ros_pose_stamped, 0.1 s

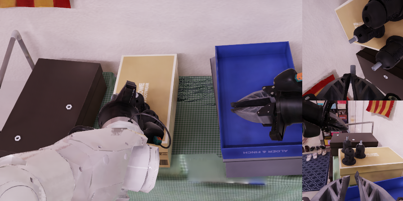R 552 -2 213, 17 93 -34, 98 -18 -1, 15. L 573 247 221, 85 27 -45, -52 38 -76, 7. Camera -2 3 957, 61 18 -78, 11 -98 -14
right_pose: {position: {x: 0.5519, y: -0.0019, z: 0.2133}, orientation: {x: -0.629, y: -0.522, z: -0.441, w: 0.371}}
right_gripper: {position: 0.0149}
left_pose: {position: {x: 0.5731, y: 0.2466, z: 0.2214}, orientation: {x: -0.524, y: 0.671, z: -0.183, w: 0.493}}
left_gripper: {position: 0.0068}

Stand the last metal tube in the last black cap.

right_pose: {position: {x: 0.5520, y: -0.0019, z: 0.2133}, orientation: {x: -0.629, y: -0.522, z: -0.441, w: 0.371}}
right_gripper: {position: 0.0151}
left_pose: {position: {x: 0.5710, y: 0.2378, z: 0.2190}, orientation: {x: -0.455, y: 0.711, z: -0.151, w: 0.515}}
left_gripper: {position: 0.0000}
